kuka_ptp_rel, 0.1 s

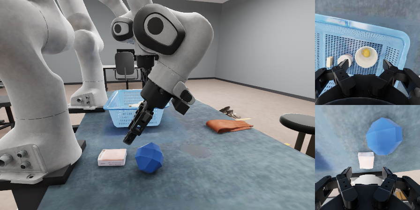R joints -14 -4 11 -161 1 124 -43, 216 -264 89, -55 3 -83, -9 -100 3, 71. L joints -4 -19 -39 -164 -19 148 -78, 280 35 140, 2 2 -100, 14 -99 -2, 82. Camera 240 -663 294, 12 95 -30, 99 -13 0

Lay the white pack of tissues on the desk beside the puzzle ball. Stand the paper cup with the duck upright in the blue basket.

R: PTP_REL {A1 -0.03, A2 0.05, A3 0.04, A4 0.06, A5 0.03, A6 -0.05, A7 0.00}
R: GRIP(71.6)
L: PTP_REL {A1 0.30, A2 -0.12, A3 -0.31, A4 0.04, A5 -0.13, A6 -0.13, A7 0.12}
L: GRIP(82.0)
